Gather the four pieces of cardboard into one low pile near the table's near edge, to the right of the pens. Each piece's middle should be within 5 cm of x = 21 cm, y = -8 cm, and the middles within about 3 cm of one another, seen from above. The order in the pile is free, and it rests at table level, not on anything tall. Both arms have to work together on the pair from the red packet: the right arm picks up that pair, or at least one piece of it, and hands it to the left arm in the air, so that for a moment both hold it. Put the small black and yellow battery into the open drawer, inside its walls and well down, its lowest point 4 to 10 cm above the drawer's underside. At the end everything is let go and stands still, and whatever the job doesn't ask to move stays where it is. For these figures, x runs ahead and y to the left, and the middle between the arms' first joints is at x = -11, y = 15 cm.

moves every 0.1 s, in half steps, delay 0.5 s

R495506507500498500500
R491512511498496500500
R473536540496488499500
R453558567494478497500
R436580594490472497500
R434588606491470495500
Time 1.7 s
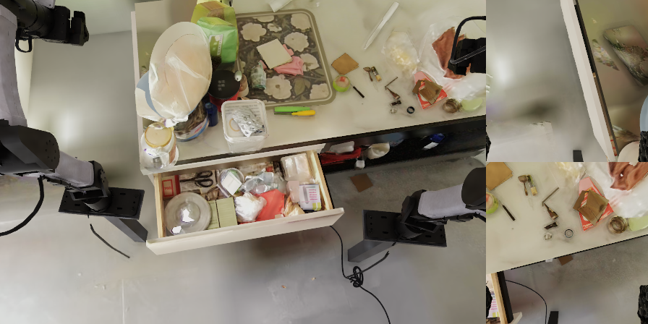C565 R626647380503587550600500494094 L402647396505588548600499492094

R435586614493470495500
R433586614495470495500
R431584616497468494500
R429582617497464492500
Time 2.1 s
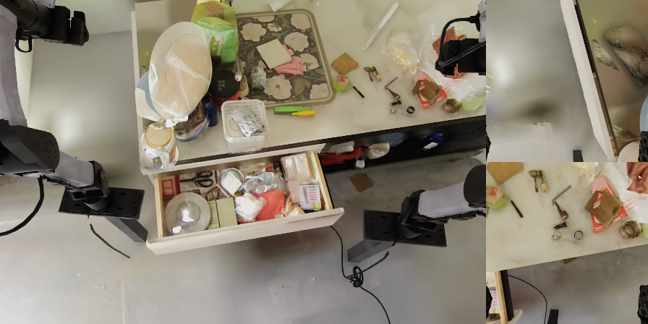C565 R621653385498589546600500503094 L402647396505588548600499492094

R428574619499462494500
R426568621501462494500
R425568615501462496500
R424570607497462496500
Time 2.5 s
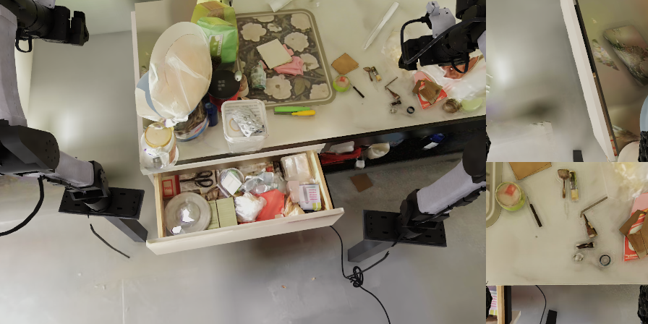C565 R609670401491593536598501520094 L402647396505588548600499492094

R430566594497464496500
R436560579496466499500
R449548552492472499500
R456538532490476499500
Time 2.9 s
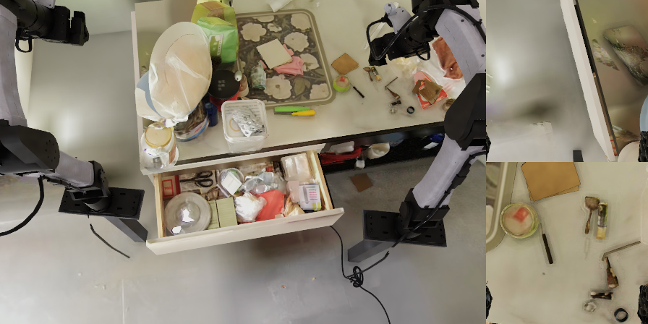C565 R598686419488595528593500537094 L402647396505588548600499492094

R467528507488482500500
R475522491486486502500
R481516482486488502500
R483512482488492504500
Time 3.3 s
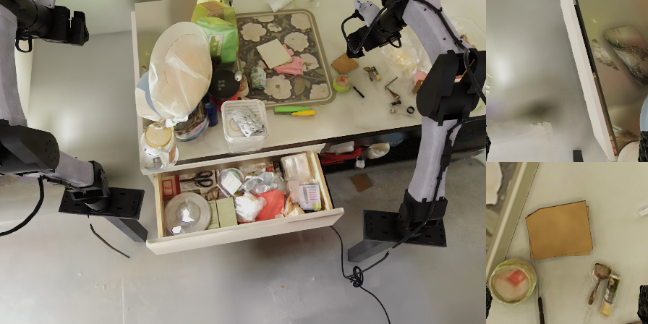C565 R589697437487595528586497551094 L402647396505588548600499492094

R485512480488492504500
R485512480490494503500
R483512482490494503500
R483512482490494503500
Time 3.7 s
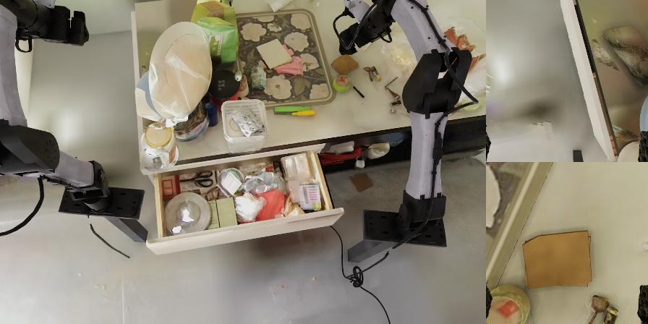C565 R586700443486595526583497556094 L402647396505588548600499492094

R485512482490494503500
R485512482490494503500
R483512482490494503500
R483512482490494503500
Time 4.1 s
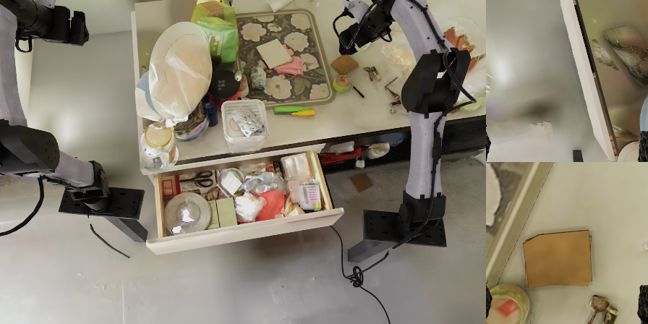C565 R586700442486596526582497557094 L402647396505588548600499492094

R485512482490494503500
R483512482490494503500
R483512482490494503500
R483512482490494503500
R483512482490494503500
R485516482490494503495
R486522484490494503495
R488540487490494503500
R492562487490494503500
R492586487488492504500
R491592493492492503500
R489580508499492504500
R489574510501492506500
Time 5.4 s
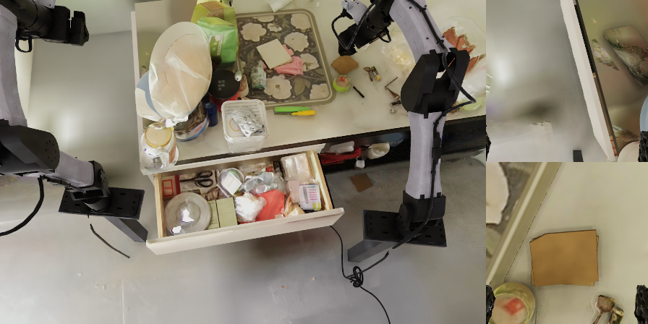C565 R584701441485596524581498558090 L402647396505588548600499492094

R489562512503494506500
R493552509503496504500
R493538509
R495530509
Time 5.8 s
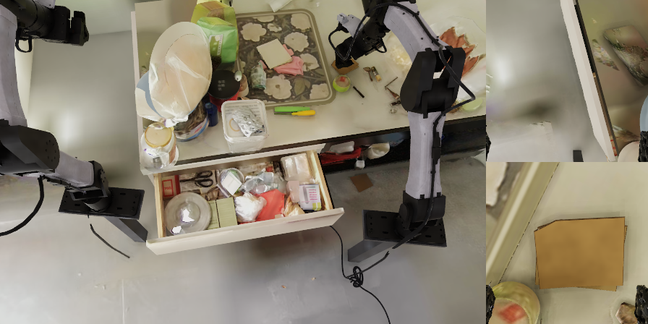C565 R584712437485598516580503560090 L402647396505588548600499492094

R496532503
R496532499
R495530495
R497530492494498503500
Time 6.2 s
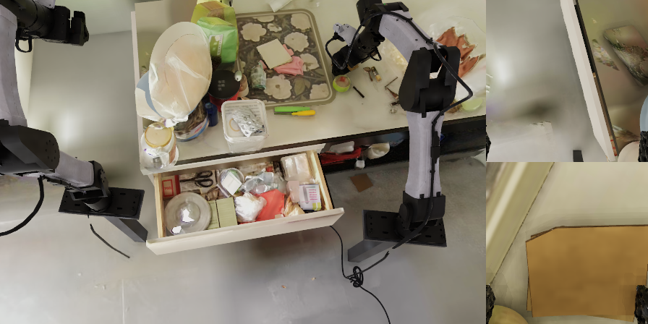C565 R584719438483597515579504562090 L402647396505588548600499492094

R497530492494498503500
R497530492494498503500
R497530492494498503500
R497530492494498503500
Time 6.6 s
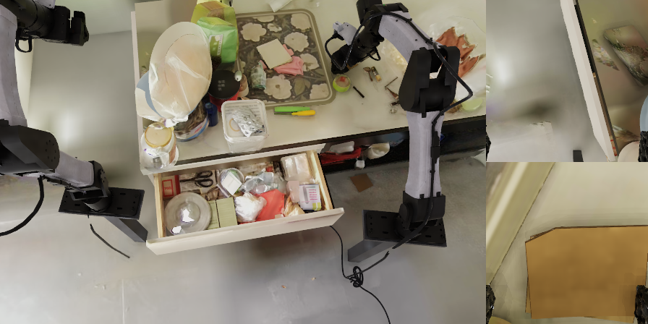C565 R583720440483597518578502562090 L402647396505588548600499492094

R497530492494498503500
R497530490494498503500
R497530490494498503500
R498528488492500503500
R498528486492500501500
R498528486490500501500
R498528486490500501500
R498528486490500501500
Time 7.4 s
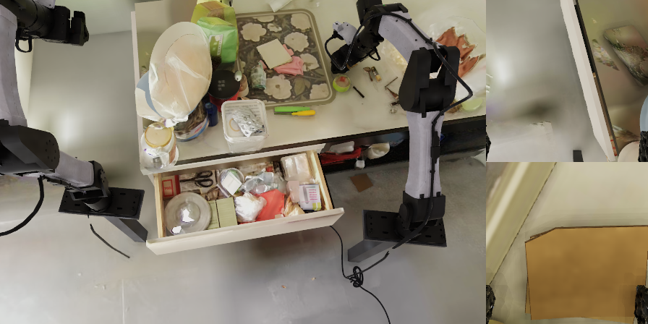C565 R583720440483597519578502563090 L402647396505588548600499492094

R498528484490500501500
R498528486490500501500
R498528484490500501500
R500522486492500501500
R498516486492500501500
R498492486490500501500
R498468486490500501500
R499444490492500501500
R501420490
R512418498502502500500
R519422505510506497500
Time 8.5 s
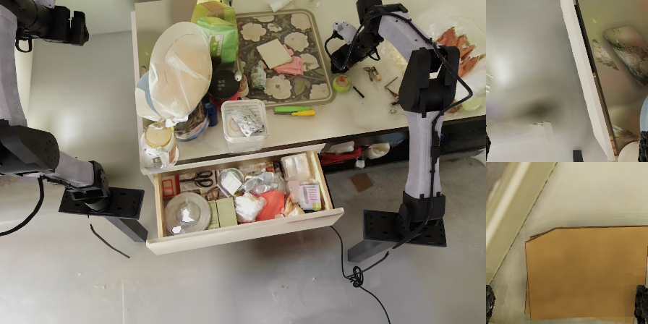C565 R583720441483597519578501563090 L402647396505588548600499492094

R523444503507506495500
R521446505509506495500
R521444505509506495500
R521444505509506495500
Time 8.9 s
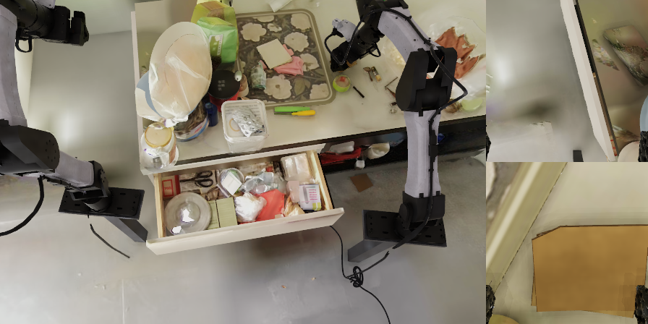C565 R582717441481597516578505563090 L402647396505588548600499492094

R521444505509506495500
R521444505509506495500
R521446505509506495500
R521446507509506495500
R517446508512504496500
R516448510512504496500
R514448510512504496500
R512452511512504496500
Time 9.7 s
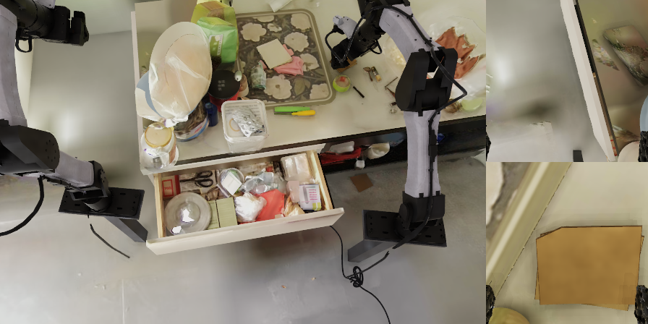C565 R582715441481597515578505563090 L402647396505588548600499492094

R511454509510504497500
R511454509510504497500
R511454509510504497500
R512454511512504496500
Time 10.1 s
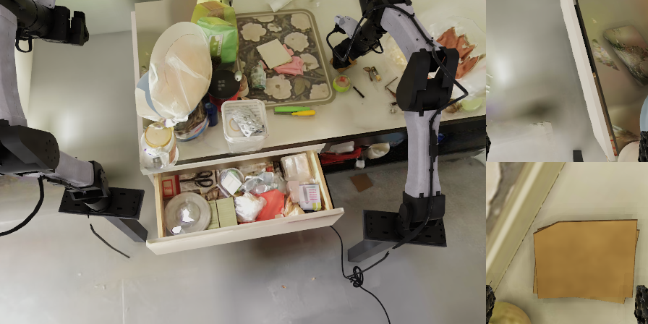C565 R583714440482597516578505563090 L402647396505588548600499492094

R512454511512504496500
R510456511510504499500
R509466509508504499500
R509470509508504499500
R509470509508504499500
R509470507508504499500
R509470509508504499500
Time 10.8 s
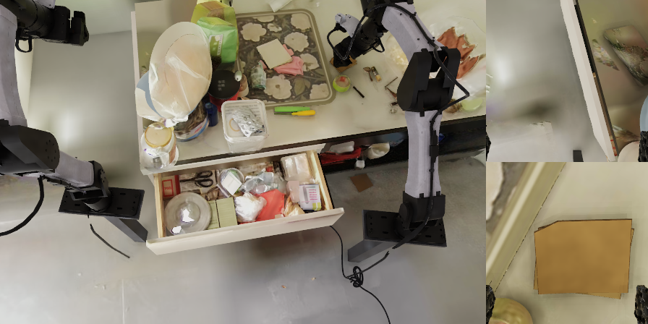C565 R583713441482597517578504563090 L402647396505588548600499492094

R507472507508504497500
R507472507508504497500
R507472507508504497500
R507474507506502499500
R507472507506502499500
R505472507506502499500
R507472509508502499500
R507474509508504499500
R507474509508504499500
R507474509508502499500
R507474509508502499500
R508480511508504499500
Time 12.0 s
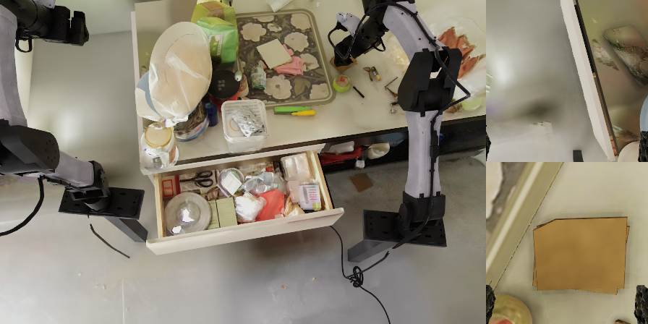C565 R584712441482597517578503562090 L402647396505588548600499492094

R508484511508504499500
R506504517508504497500
R507524521508504497500
R508540525510504497500
R508556527510504497500
R506552527508504499500
R506544527508504499500
R505538524508504499500
R508544515504504497500
R508540511
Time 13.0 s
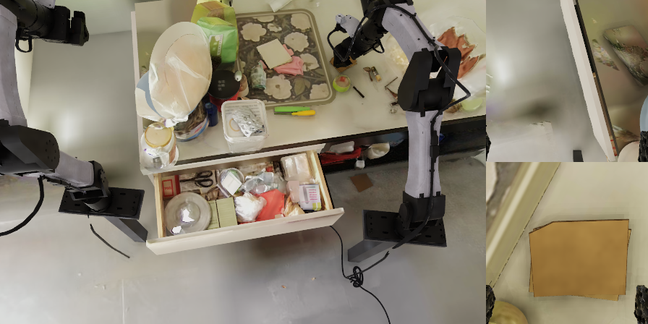C565 R584714441482597518578503562090 L402647396505588548600499492094

R508530513
R508528513
R508528511
R507528509
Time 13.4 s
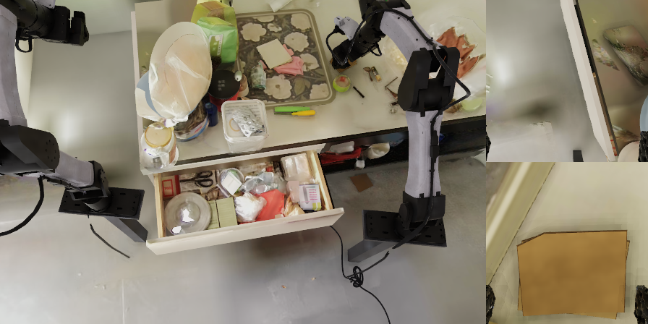C565 R584718443482596520578501562090 L402647396505588548600499492094

R507528509
R507530509
R507528509
R507530509
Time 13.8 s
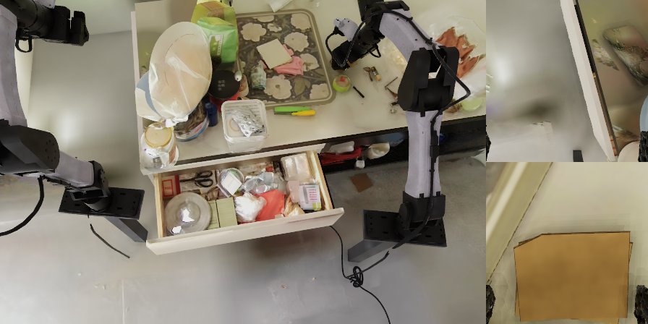C565 R584718443482596521578501562090 L402647396505588548600499492094

R507528509
R507528509
R507528509
R507528509
R507530509
R507528507
R507520505
R505514503
R504512501
R504512501
R504512501
R504510501
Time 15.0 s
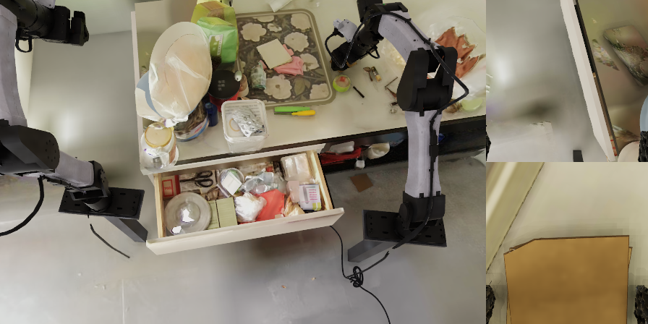C565 R584721444483596521579500562090 L402647396505588548600499492094

R504510501
R502510502
R502510502
R502510502
R502510502
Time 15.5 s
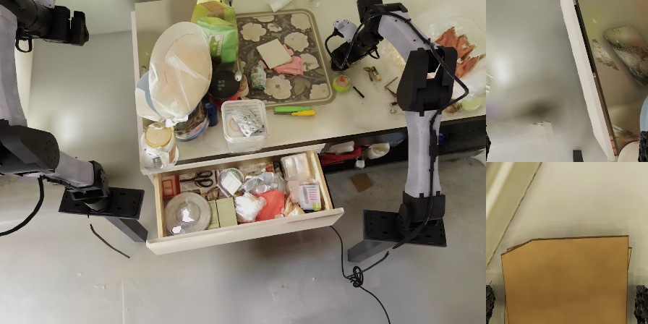C565 R584721444483596522579500561090 L402647396505588548600499492094

R502510502
R502510500
R502514500
R502516500
R502516500500502500495
R502516500500502500495
R504516501500500498490
R504516501500500498490
R506516499499500496490
R506516499499500496490
R506516499497500496490
R506516499497500496490
R506516499497500496495
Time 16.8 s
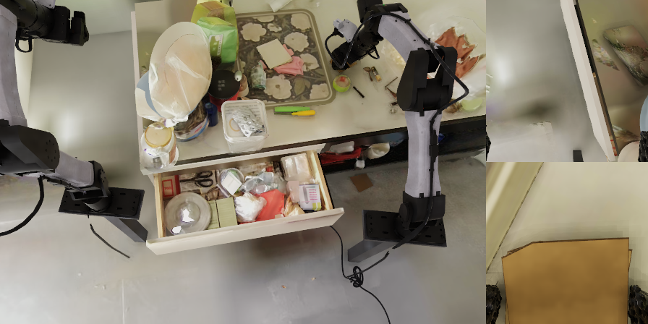C565 R584721444482596522579501561080 L402647396505588548600499492094

R506516499497500496495
R506512497497500496495
R506506497497500496505
R505484495
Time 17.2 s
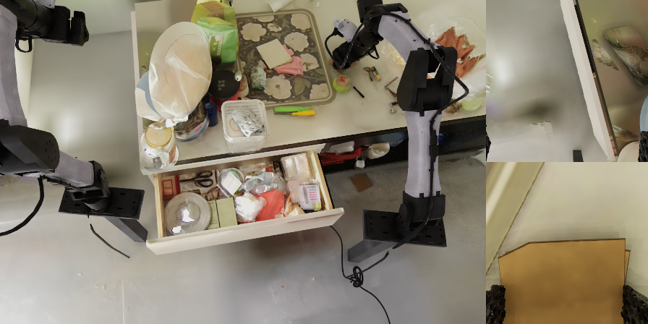C565 R584721445482596522579501561074 L402647396505588548600499492094

R507464491
R506430487
R502402484
R499390478
R498394468
R497416432
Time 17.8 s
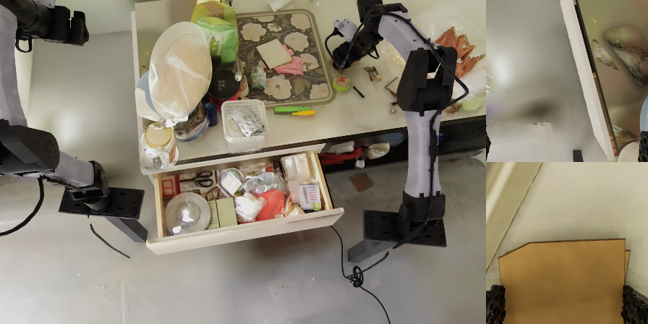C565 R584721445483596522579500561074 L402647396505588548600499492094

R493420408500496502500
R488420397505496503500
R482422416515496506500
R474436443517494508500
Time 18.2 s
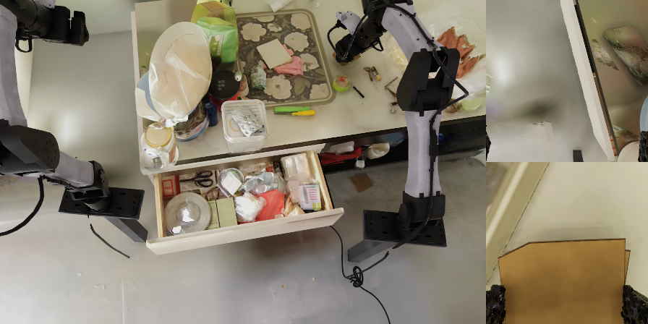C565 R585713445484596522579499561074 L402647396505588548600499492094

R472448459517494508500
R473452483517496506500
R477456493515496506500
R478452501515496506500
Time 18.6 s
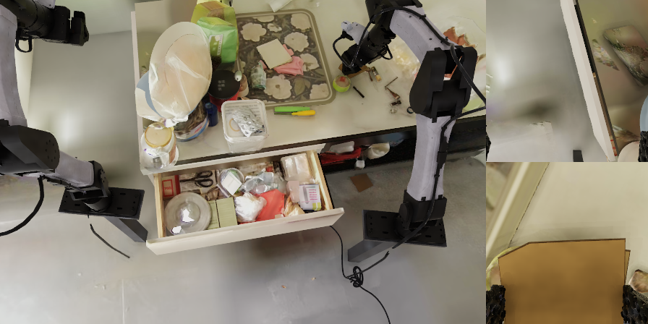C565 R587709428486598513580503560074 L402647396505588548600499492094

R480452501513498506500
R480452499513498506500
R480452499513498506500
R480452499511496505500
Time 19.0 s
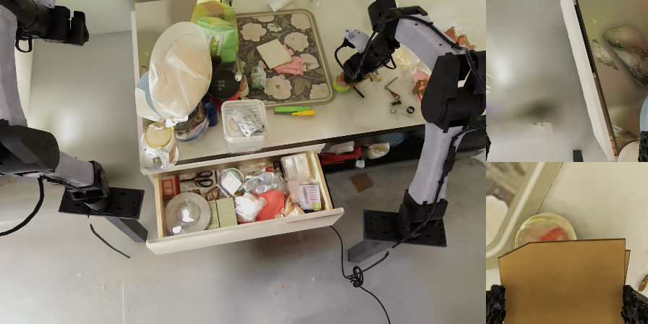C565 R587708421486598514579503561074 L402647396505588548600499492094

R480452499511496505500
R480452499511496505500
R480452499511496505500
R480452499511496505500
